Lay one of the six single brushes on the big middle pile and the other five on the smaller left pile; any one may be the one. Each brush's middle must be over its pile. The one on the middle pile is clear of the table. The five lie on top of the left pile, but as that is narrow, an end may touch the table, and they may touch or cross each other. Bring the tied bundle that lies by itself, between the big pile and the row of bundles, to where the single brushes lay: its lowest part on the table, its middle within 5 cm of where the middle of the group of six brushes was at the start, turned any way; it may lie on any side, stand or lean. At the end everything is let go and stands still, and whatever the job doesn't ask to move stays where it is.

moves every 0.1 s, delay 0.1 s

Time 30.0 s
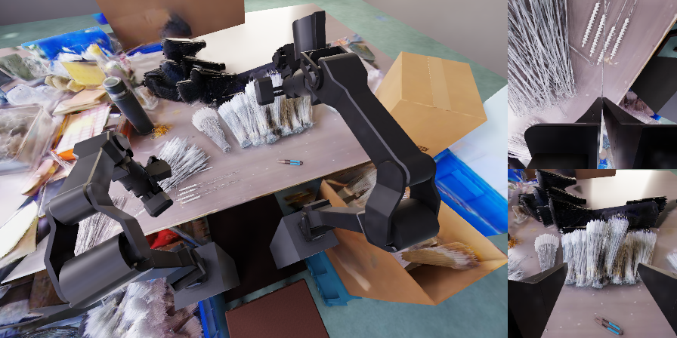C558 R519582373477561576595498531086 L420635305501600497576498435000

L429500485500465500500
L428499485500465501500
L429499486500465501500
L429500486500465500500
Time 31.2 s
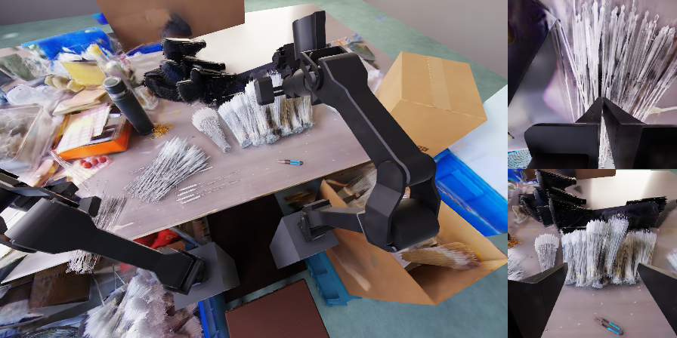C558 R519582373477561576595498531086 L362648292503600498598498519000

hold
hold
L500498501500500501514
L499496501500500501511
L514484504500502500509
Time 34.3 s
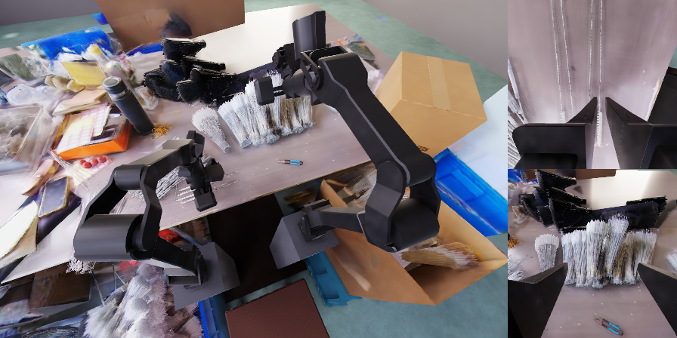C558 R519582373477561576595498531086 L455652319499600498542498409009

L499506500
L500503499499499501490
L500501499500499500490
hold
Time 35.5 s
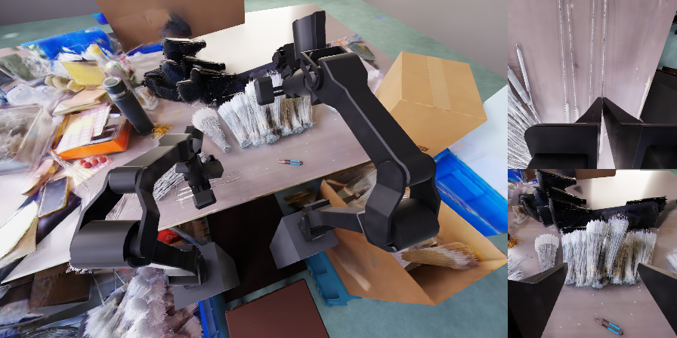C558 R519582373477561576595498531086 L455646319499600498543498410000

hold
hold
hold
L487487497
L475474492
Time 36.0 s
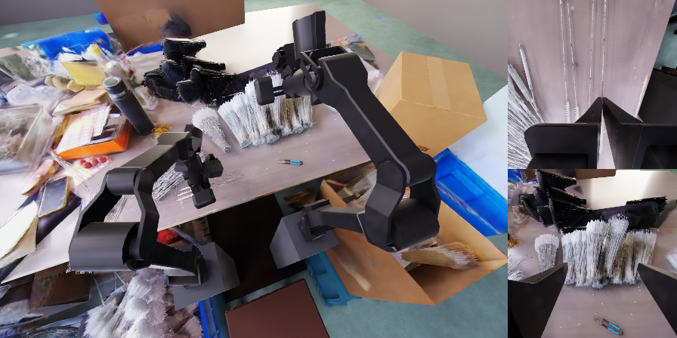C558 R519582373477561576595498531086 L454645319499600498543498410000

L456471488500487500500
L444477485500474500500
L437487483500467501500
L437495482501467500500
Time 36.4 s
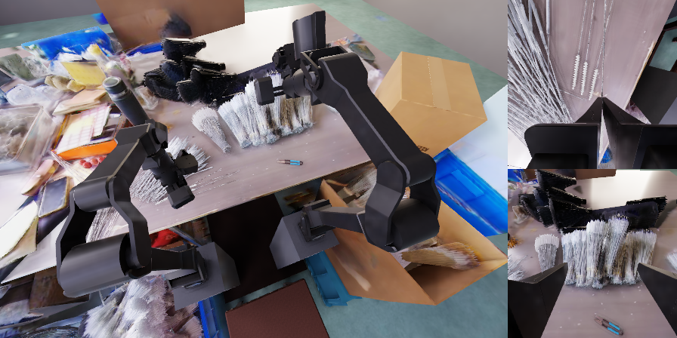C558 R519582373477561576595498531086 L436635313500600497562498421000

L436499482501467500500
L435500482500466500500
L436500483500466500500
L435499482500466500500
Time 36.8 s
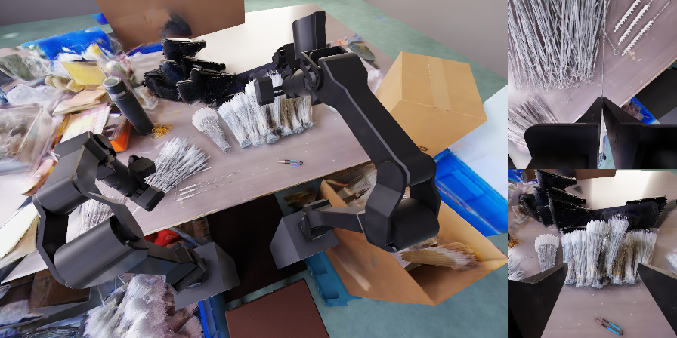C558 R519582373477561576595498531086 L411635305501600497591498458000

L435499482500467500500
L435500481500466500500
L439512483500471501500
L443523484500476500500
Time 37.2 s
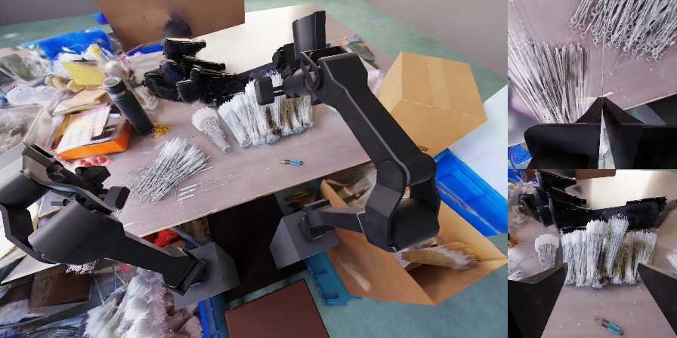C558 R519582373477561576595498531086 L386636298502600497600498503000

L462529489500488500500
L476529494501496501500
L492518499
L497506499
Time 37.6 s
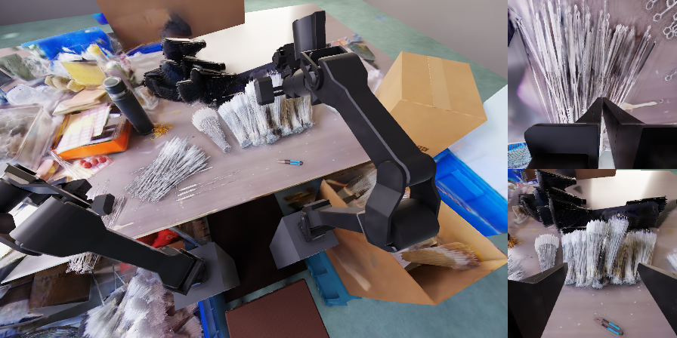C558 R519582373477561576595498531086 L372647293502600498598498519000

hold
hold
hold
hold
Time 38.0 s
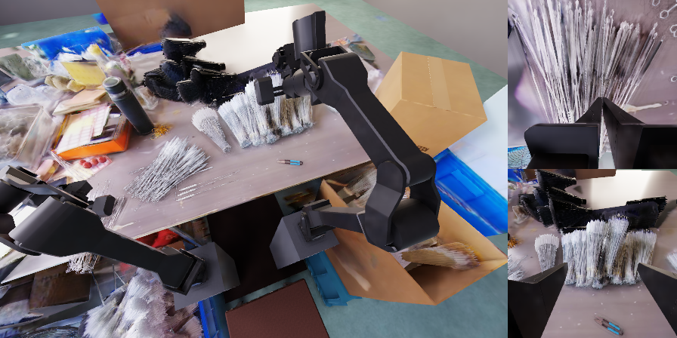C558 R519582373477561576595498531086 L372648293502600498598498519000

L500498500500500500514
L500496500500500500511
L513484504500503500509
L527473509500506500500
L547478515500520500500
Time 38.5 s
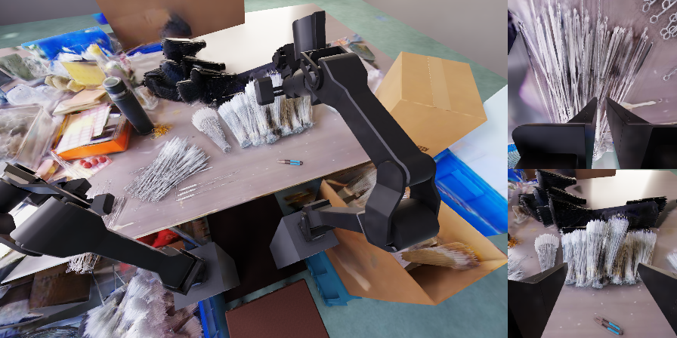C558 R519582373477561576595498531086 L374643294502600498599499516009

L560489519499532499500
L567498521499539499500
L567501521500538500500
L567503521500538500500
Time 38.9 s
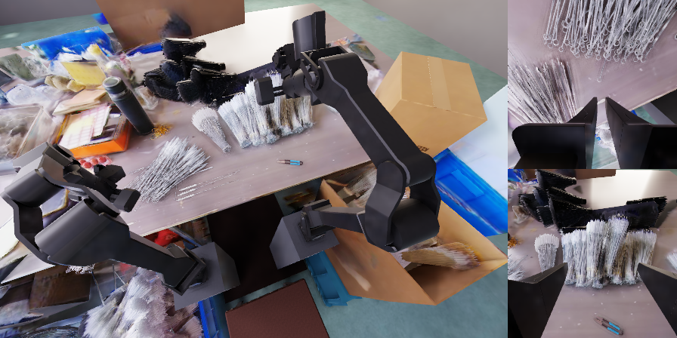C558 R519582373477561576595498531086 L398638302502600497596498474009

L567502521500538500500
L566502521500538500500
L566502521500538500500
L565509521500537500500
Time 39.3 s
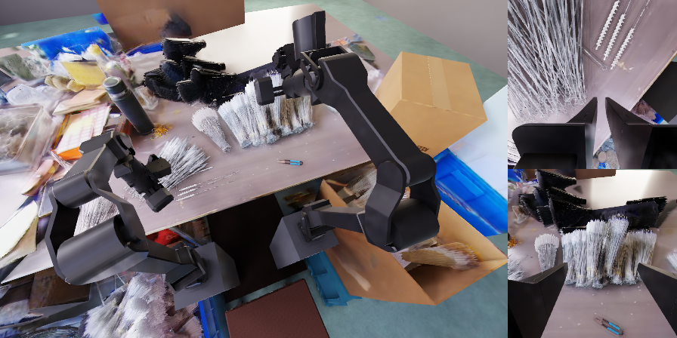C558 R519582373477561576595498531086 L424639311500600497570498428009

L564515520500536500500
L550520515500521500500
L536522511500507500500
L517514506
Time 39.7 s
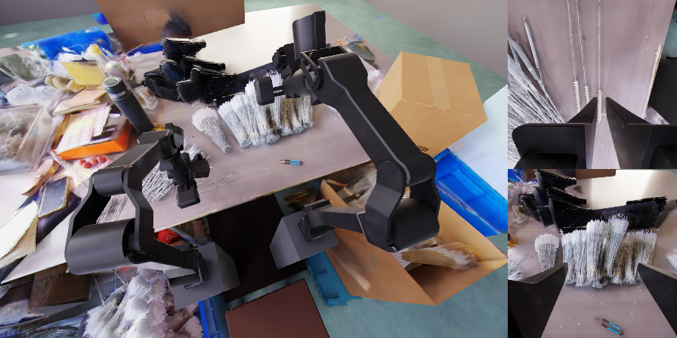C558 R519582373477561576595498531086 L446645319499600498537498407009

L506505501
hold
hold
hold
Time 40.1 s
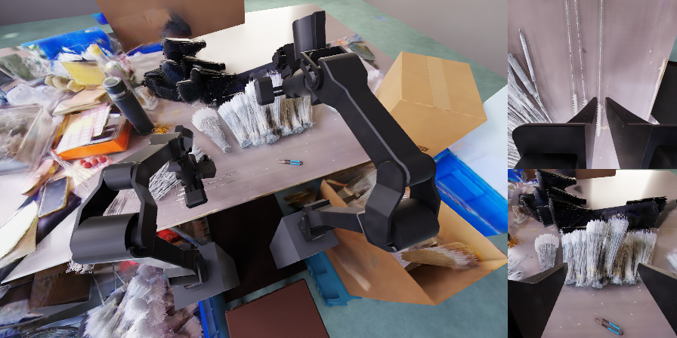C558 R519582373477561576595498531086 L449648320499600498538498408009

hold
L501507501
L502514500
L501515500
L500513500
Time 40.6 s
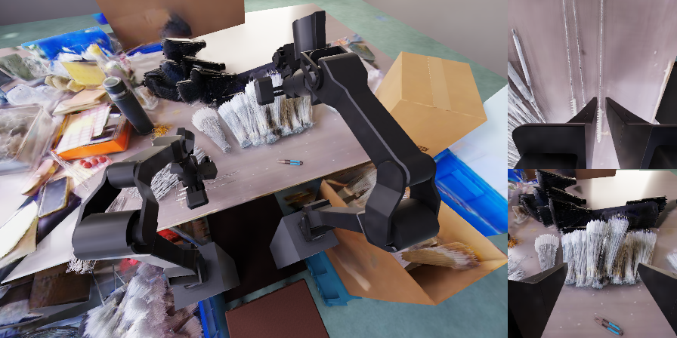C558 R519582373477561576595498531086 L449651320499600498538498407009

L500508501
L500506500
L500503500500500500490
L500501500500500500490
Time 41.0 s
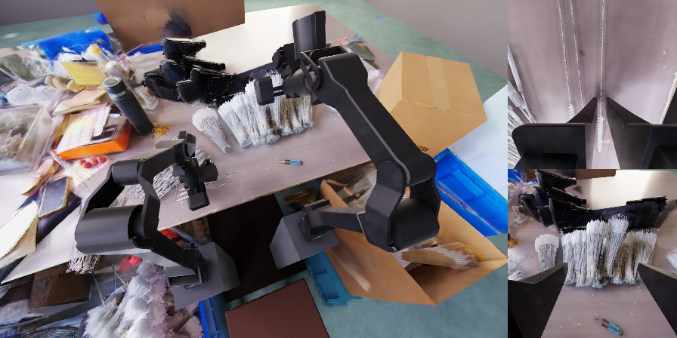C558 R519582373477561576595498531086 L449654320499600498537498407005

hold
hold
hold
L500494500
L500489500
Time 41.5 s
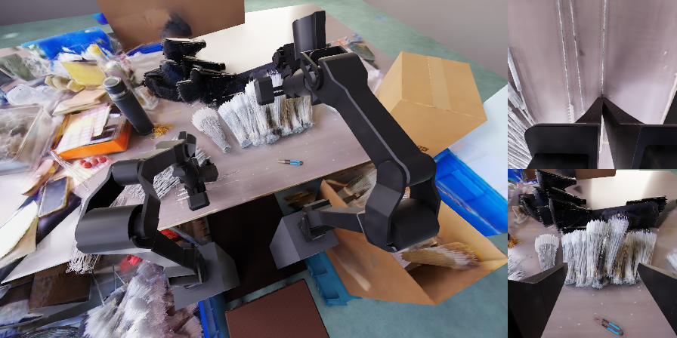C558 R519582373477561576595498531086 L449654320499600498537498407000

L500479501
L500473500
L500481500
L500494500
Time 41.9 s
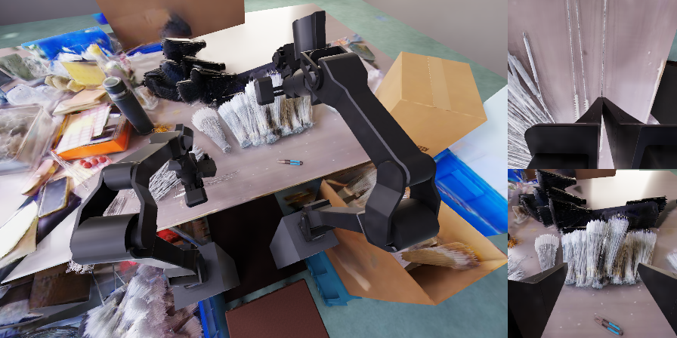C558 R519582373477561576595498531086 L449646320499600498537498407000

hold
hold
hold
hold
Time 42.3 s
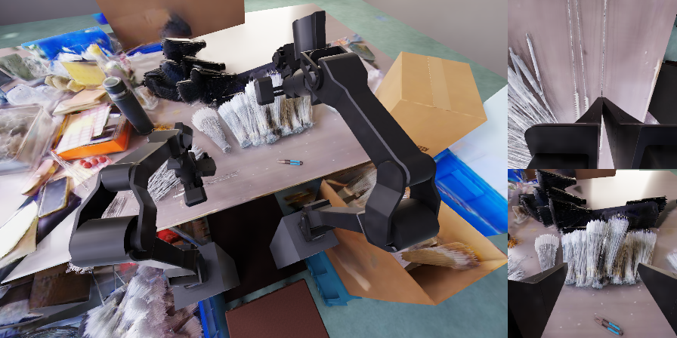C558 R519582373477561576595498531086 L449645320499600498537498407000

L487487496
L474474492
L456471486500486500500
L444477483500473500500
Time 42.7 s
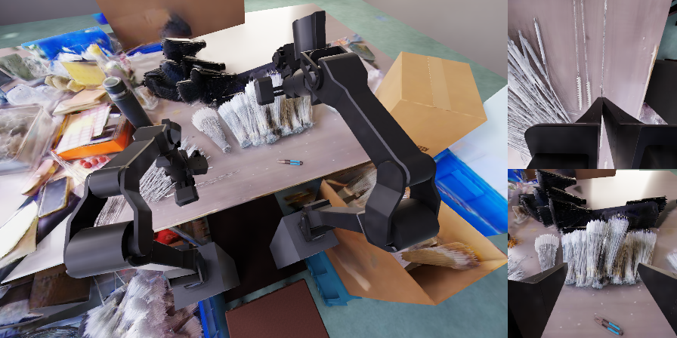C558 R519582373477561576595498531086 L442639318499600498540498408000

L437488481500466500500
L436496480500466500500
L435500480500465500500
L435499479500465500500
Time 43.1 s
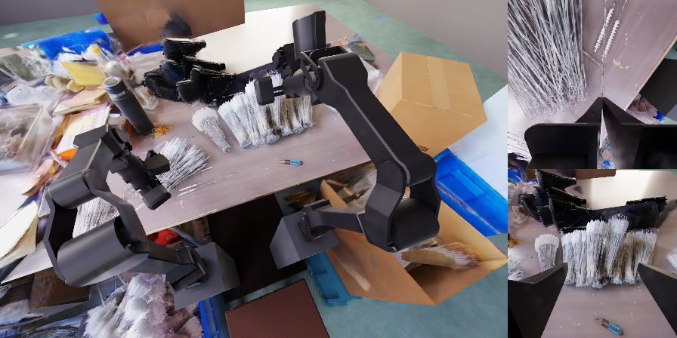C558 R519582373477561576595498531086 L421635311501600497572498430000

L435500479500465500500
L435500480500466500500
L434500481500465500500
L435500480500465500500
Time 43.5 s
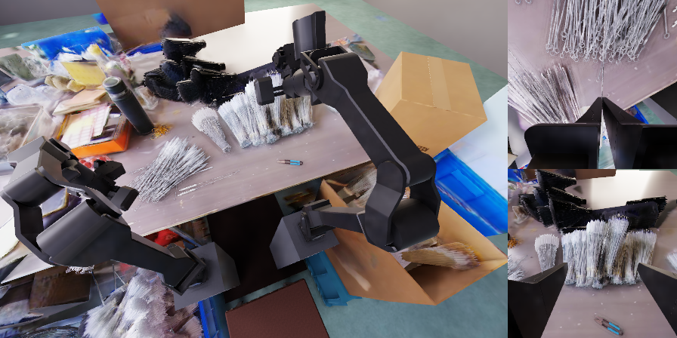C558 R519582373477561576595498531086 L392635302502600498598498478000

L438509481500470500500
L440519482500476500500
L459528487499487500500
L476529492500496500500
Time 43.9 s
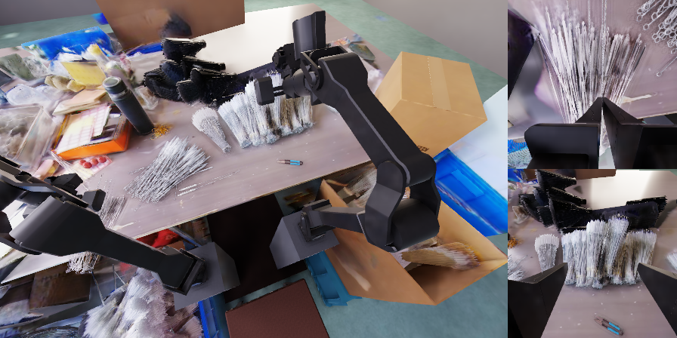C558 R519582373477561576595498531086 L368640294503600498599498517000

L491518497
L497506499
hold
hold
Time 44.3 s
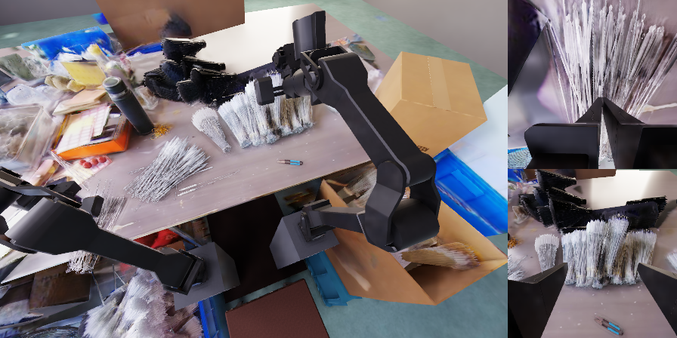C558 R519582373477561576595498531086 L364647292503600498598498518000

hold
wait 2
L500498500500500500514
L500496500500500500511
L513485505500501500509
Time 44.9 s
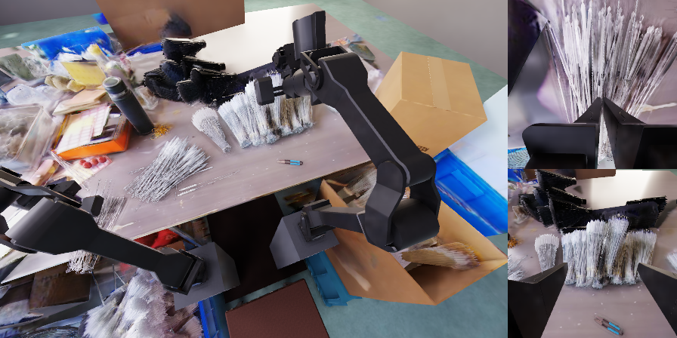C558 R519582373477561576595498531086 L364646292503600498598497518008

L526476510500502500500
L544480517500515500500
L556490520500527500500
L562498523500532500500
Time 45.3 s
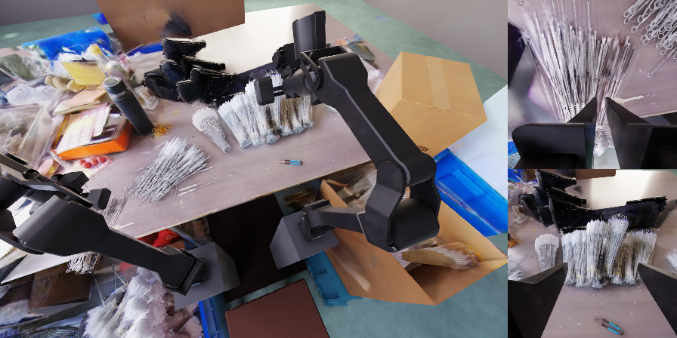C558 R519582373477561576595498531086 L376639297503600498600498506010

L562501523500532500500
L562502523500531500500
L562502523500532501500
L562503523500532501500
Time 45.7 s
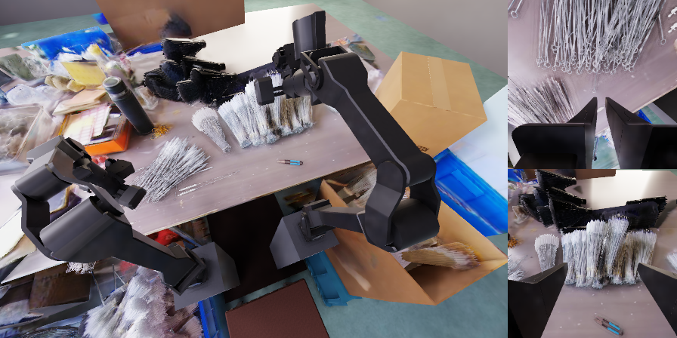C558 R519582373477561576595498531086 L401638307502600497592498462010

L562503523500532500500
L562503522500532500500
L562503522500532500500
L560510522500529500500
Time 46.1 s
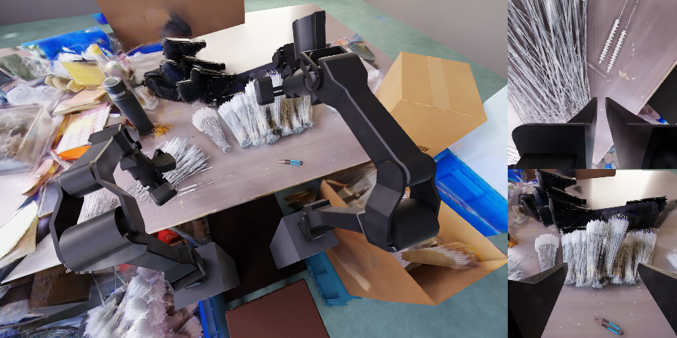C558 R519582373477561576595498531086 L426639317500600497567498426010

L559517522499527500500
L546520517500516500500
L534520513500505500500
L515513505
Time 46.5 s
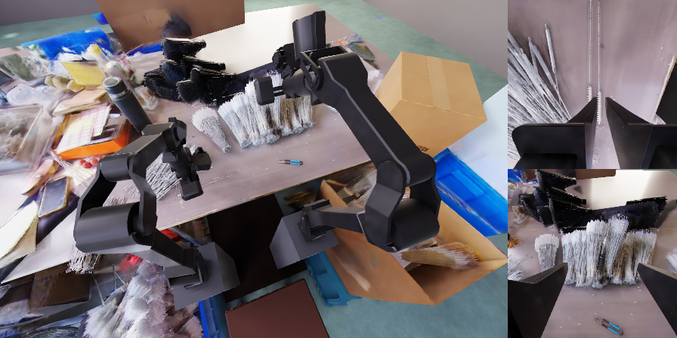C558 R519582373477561576595498531086 L446645325500600497541498409010

L505504502
hold
hold
hold
